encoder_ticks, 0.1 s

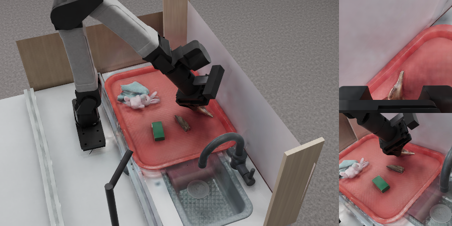R joints -11 86 38 -8 -3 32, 316 -28 34, 56 -5 -83, -56 -75 -34, 27. Camera -11 -872 904, 20 68 -71, 96 -28 0
1922,3030,2482,1959,2010,2408,27

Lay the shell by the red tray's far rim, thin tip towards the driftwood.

1922,3013,2496,1931,2010,2408,0
